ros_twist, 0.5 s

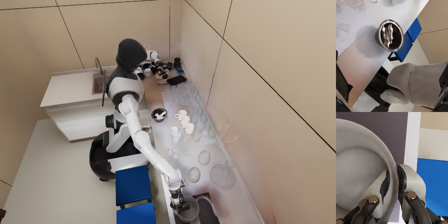R 221 -941 94, 1 -71 -70, -99 -9 7, 10. L 356 210 316, 13 -86 -50, -51 -49 71, 120. Camera 95 -1186 1348, 15 66 -74, 98 -22 0

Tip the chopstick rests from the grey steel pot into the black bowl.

right_twist: {linear: {x: 0.002, y: 0.001, z: -0.003}, angular: {x: 0.00, y: -0.01, z: -0.01}}
right_gripper: {position: 0.040}
left_twist: {linear: {x: 0.000, y: 0.000, z: 0.000}, angular: {x: 0.00, y: 0.00, z: 0.00}}
left_gripper: {position: 0.120}
